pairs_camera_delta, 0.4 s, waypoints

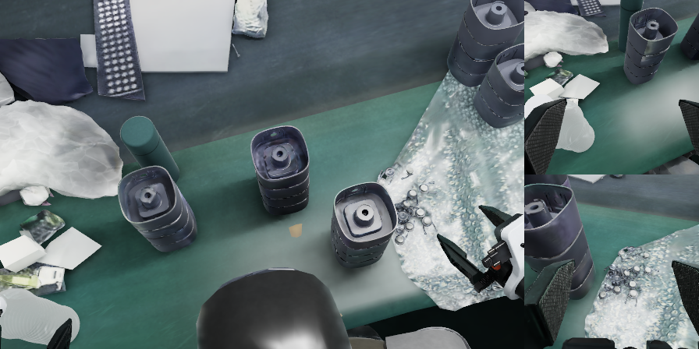R 270 69 755, -49 -56 67, 84 -50 20, 69. L -268 169 654, 15 -54 82, 99 9 -12, 82. Camera 919, -8 -37 -93

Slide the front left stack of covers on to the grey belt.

R: position x=-23 y=+34 z=+27 rotation rx=-11.7 ry=+9.9 rz=+2.2 grip=-20
